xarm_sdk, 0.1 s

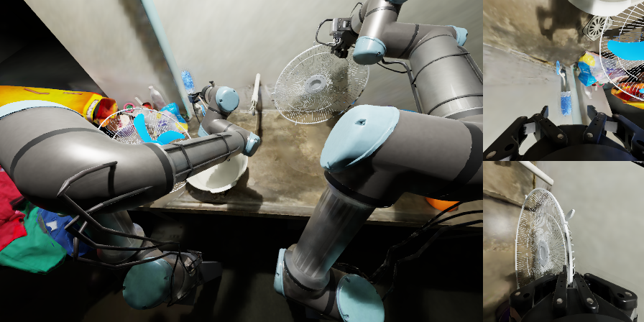R 862 -324 393, 64 4 -77, 77 0 64, 9. L 731 258 274, 70 55 -45, -59 81 7, 87. Camera 71 -1 772, 51 8 -86, 7 -100 -5
right.set_servo_cartesian([862.1, -324.2, 392.7, 140.1, -1.7, 91.6])
right.set_gripper_position(91)
left.set_servo_cartesian([731.0, 257.7, 273.8, 170.8, 62.9, -152.2])
left.set_gripper_position(845)

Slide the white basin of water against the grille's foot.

right.set_servo_cartesian([862.0, -324.2, 392.5, 140.1, -1.7, 91.6])
right.set_gripper_position(4)
left.set_servo_cartesian([711.4, 268.4, 267.2, 164.0, 57.9, -162.2])
left.set_gripper_position(848)
